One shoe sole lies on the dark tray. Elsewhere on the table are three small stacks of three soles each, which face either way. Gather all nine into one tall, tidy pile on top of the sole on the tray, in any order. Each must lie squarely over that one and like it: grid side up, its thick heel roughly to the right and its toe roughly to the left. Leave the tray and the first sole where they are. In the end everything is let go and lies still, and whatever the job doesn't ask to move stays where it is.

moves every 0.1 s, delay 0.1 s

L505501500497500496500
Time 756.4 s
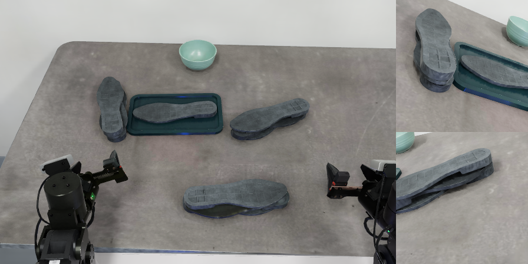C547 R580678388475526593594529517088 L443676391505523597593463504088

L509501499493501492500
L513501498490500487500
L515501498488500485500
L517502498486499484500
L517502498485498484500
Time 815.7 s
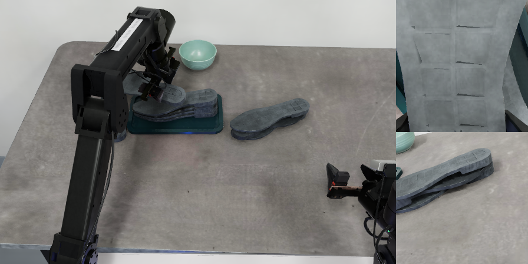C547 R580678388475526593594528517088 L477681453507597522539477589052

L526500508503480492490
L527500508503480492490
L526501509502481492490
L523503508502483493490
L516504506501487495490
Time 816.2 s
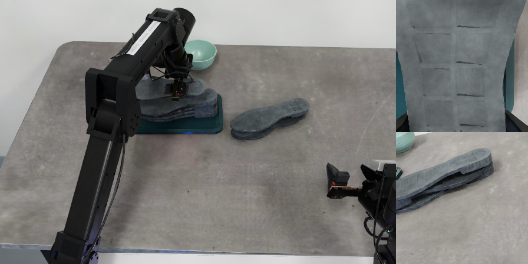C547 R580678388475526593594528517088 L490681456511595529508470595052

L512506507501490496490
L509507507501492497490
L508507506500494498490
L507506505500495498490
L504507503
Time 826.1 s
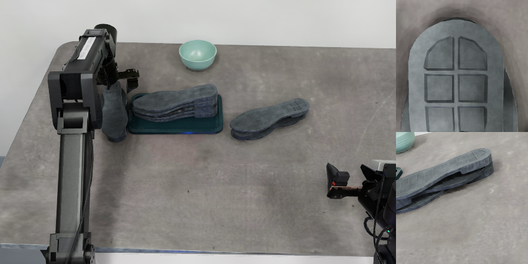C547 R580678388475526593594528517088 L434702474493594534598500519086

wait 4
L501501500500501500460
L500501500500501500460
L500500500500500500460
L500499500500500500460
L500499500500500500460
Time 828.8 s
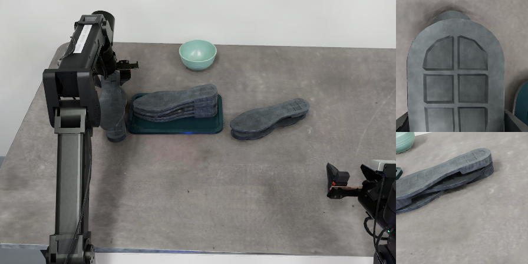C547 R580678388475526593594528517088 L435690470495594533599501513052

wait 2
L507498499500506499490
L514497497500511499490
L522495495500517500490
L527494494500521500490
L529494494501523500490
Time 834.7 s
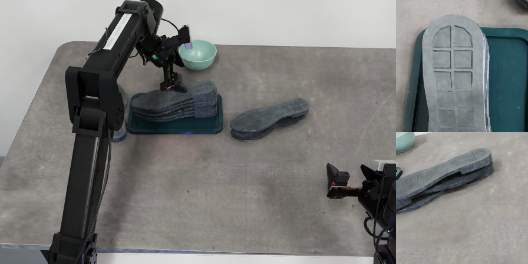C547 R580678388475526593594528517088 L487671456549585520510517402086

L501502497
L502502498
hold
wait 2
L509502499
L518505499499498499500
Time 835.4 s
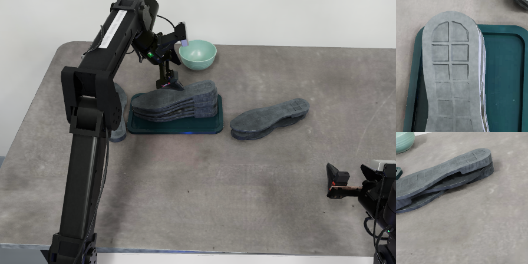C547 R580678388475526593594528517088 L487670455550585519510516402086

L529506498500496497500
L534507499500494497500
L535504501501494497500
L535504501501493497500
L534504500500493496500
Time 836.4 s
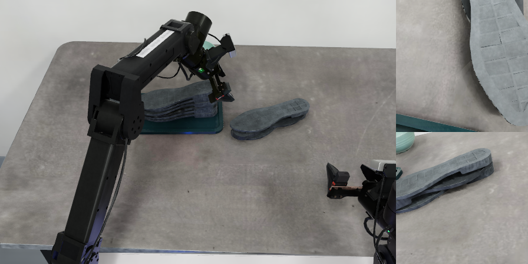C547 R580678388475526593594528517088 L520676450557579522522511403086

L535508501499493495500
L535508502499493494500
L534510502499493494500
L534513502498493495500
L532516503498494495500
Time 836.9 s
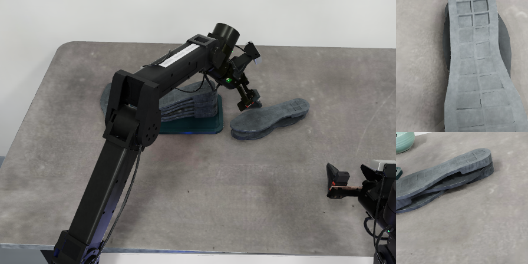C547 R580678388475526593594528517088 L537681448562575523530505405086

L530520503499495495500
L526522505500495496500
L521520507500496497500
L515516508500497498500
L511513508501497499500
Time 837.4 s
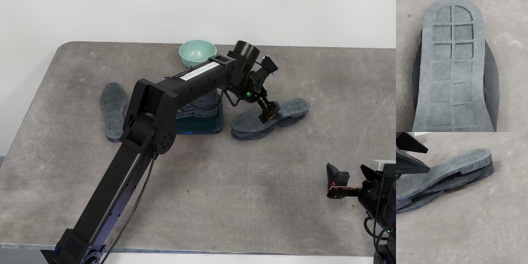C547 R580678388475526593594528517088 L550691448565572523534500406086

L509511507501497499500
L507510507
L506508506
L504506506
L504506506
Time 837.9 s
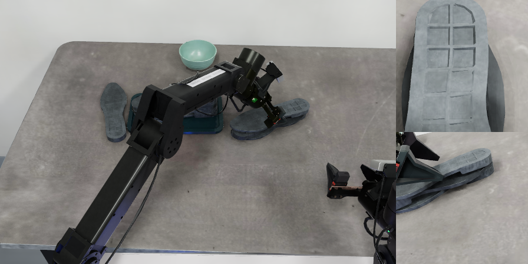C547 R580678388475526593594528517088 L553696449566572523535499406086

L504506506
L503505505
L502505505
L502504506
L501503506
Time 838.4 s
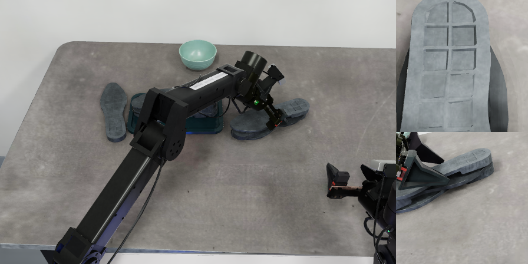C547 R580678388475526593594528517088 L555698449566572524535499406086

L500501505
L500500504
L500500504
L500501503
L500501502
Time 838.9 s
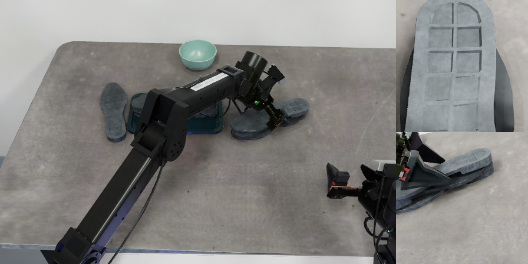C547 R580678388475526593594528517088 L555699450565571525536500407086

hold
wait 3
L501499502501501499500
L502498504
L502498503500502499460
L500499500499502500460
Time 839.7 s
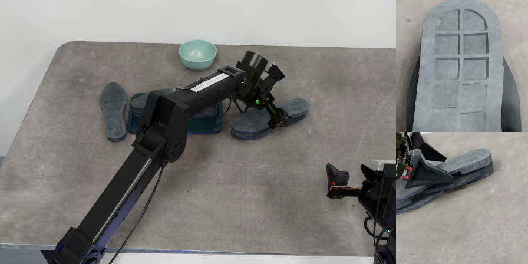C547 R580678388475526593594528517088 L556698452566570526536501407080

L499501497499501500460
L498502498500501501460
L498501499499501501460
L498501499499501501460
L497494497
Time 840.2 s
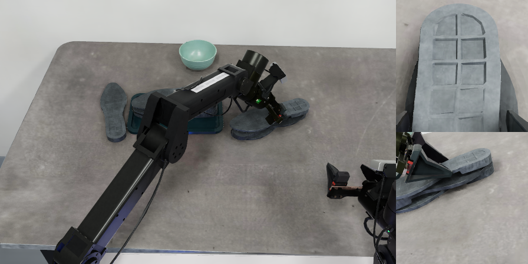C547 R580678388475526593594528517088 L556698452566570525535501406057

L496486496
L486470494499503501490
L478455495500505500490
L484462498502504498490
L495479500502502498490
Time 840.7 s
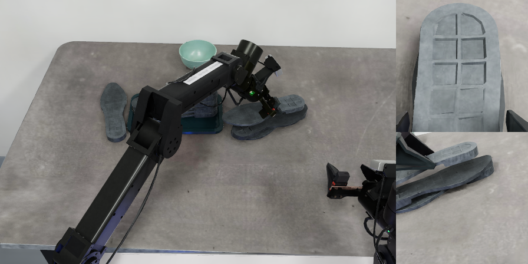C547 R580678388475526593594528517088 L550689450565573522533499405057

L503495498
L505497497
L504495500
L503495501
L503496500
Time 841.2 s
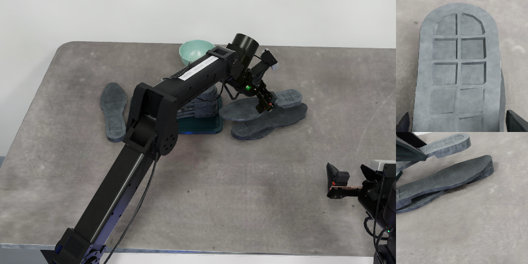C547 R580678388475526593594528517088 L549687450566572522532500405057

L502497500
L501498500
L501498500
hold
hold
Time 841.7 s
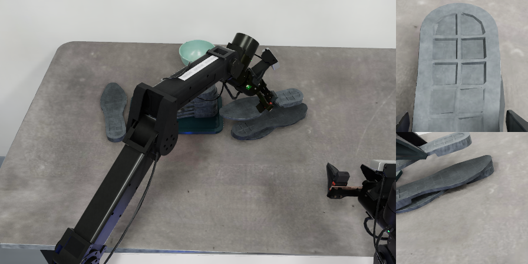C547 R580678388475526593594528517088 L549686450566572522531500405057

hold
L497491499
L493483497500501500490
L484474496500502500490
L479470496500503500490
L471473499500503501490
L468480499499504501490
L466487501498505500490
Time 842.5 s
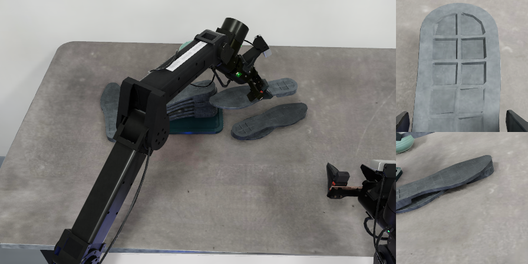C547 R580678388475526593594528517088 L542675449567571519527500404057

L464491502498506500490
L463497504499507500490
L464498505499507499490
L465500506500507497490
L466504506499507496490
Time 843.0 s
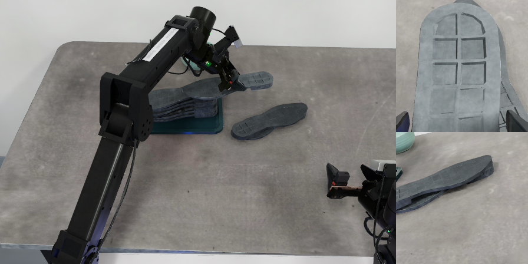C547 R580678388475526593594528517088 L525672452570570513519499402057

L465508505499506496490
L466507505499506495490
L466507504500505495490
L466505504500505494490
L466504503500505493490
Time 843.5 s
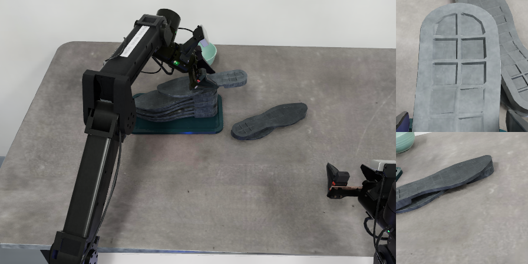C547 R580678388475526593594528517088 L508674457575565508512499401057

L466502503501505492490
L469502501501504493490
L474501500501503493490
L479500499500502494490
L488506498499502495490
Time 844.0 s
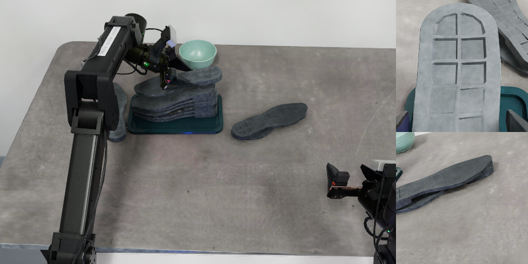C547 R580678388475526593594528517088 L492675460582557508508503400057

L494510498498501497490
L498511499498501498490
L499509499
L500508499498501498490
L500507499
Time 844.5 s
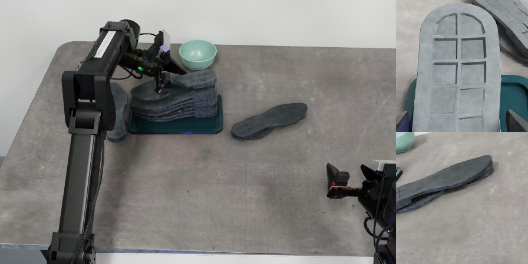C547 R580678388475526593594528517088 L490679461583555507506504400057

L500508499498500498490
L500505498
L500504498
L501502498
L501500498
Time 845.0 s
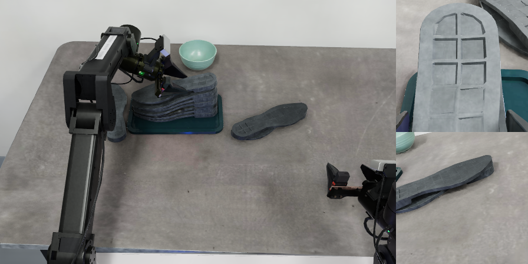C547 R580678388475526593594528517088 L490682461583555507506504400057

L500498497
L500498497497500499490
L500498497497500499490
L500500496497500499490
L500502497497500499490
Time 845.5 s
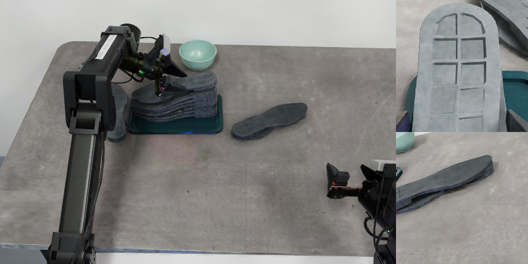C547 R580678388475526593594528517088 L490682461584554507506504400057

hold
hold
hold
L500500500500500500514
L500500500500500500505
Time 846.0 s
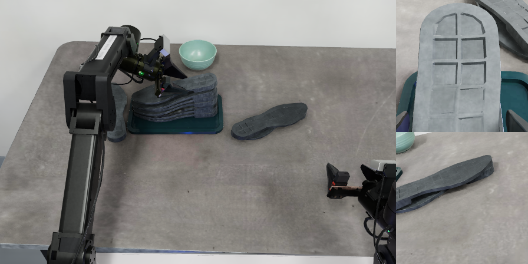C547 R580678388475526593594528517088 L490682461584554506506502400058

hold
hold
L499502500
L499502500
L499502500
L493498498500500501525
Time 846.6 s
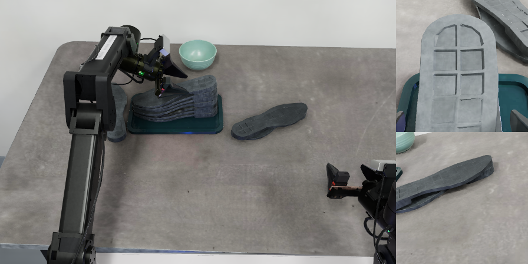C547 R580678388475526593594528517088 L490682460585553506506502400062

L487494496500500501525
L480489493500500501515
L478486492
L482486492
L490491494
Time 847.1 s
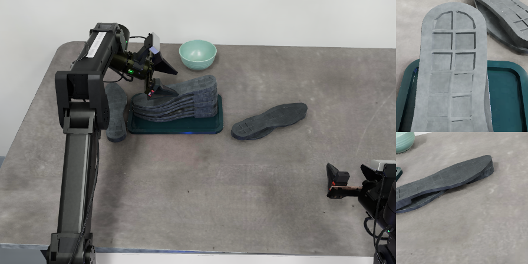C547 R580678388475526593594528517088 L483679459584554506507501400086

L493493494
L493493495
L493492495
L492492496
L494492496
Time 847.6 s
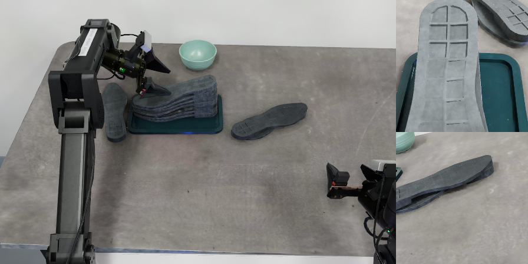C547 R580678388475526593594528517088 L478677457583555506506501400086

L495492496
L495493495
L496493496
L498494497
L501496498
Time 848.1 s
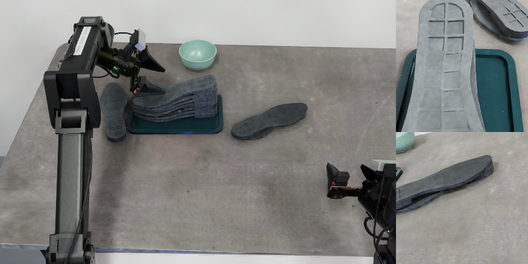C547 R580678388475526593594528517088 L475675456583555506506501400086

L502497498
L501497499
L501496499
L501497499
hold
hold
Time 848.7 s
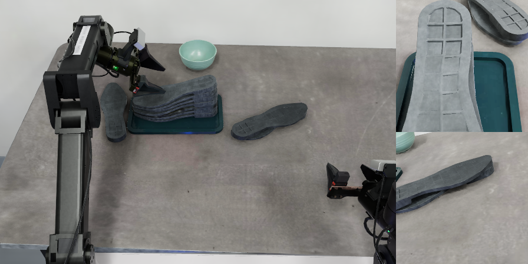C547 R580678388475526593594528517088 L475674456584554506506502400086

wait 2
L497501499496497502480
L493503498493494504480
L488505497488491507488
L484507498486488509500
L483508497484487509500
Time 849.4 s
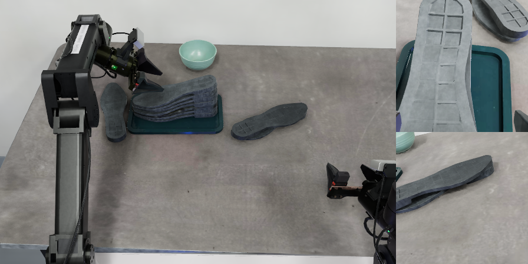C547 R580678388475526593594528517088 L473674454581558506513493401067

L483509497484486510500
L483508496484486510500
L484507497485485510500
L483507497485485509500
L483508497485485510500
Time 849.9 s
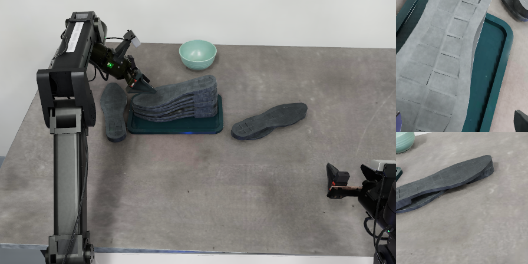C547 R580678388475526593594528517088 L466677453571570507535473410067

L483508496486484510500
L483509496486484510500
L482508498488483510500
L482507498488483510500
L482507498488482510500
